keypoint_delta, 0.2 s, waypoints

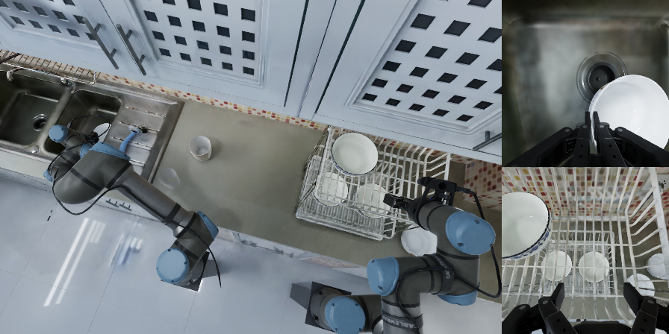R 467 833 199, 12 88 45, 97 0 -24, 87. L -832 1377 630, 0 96 27, 35 -25 90, 7. Camera 1261, 0 94 34, 100 0 0

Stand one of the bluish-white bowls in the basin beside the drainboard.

R500500500496500501504500499 L500504500498502494502498506
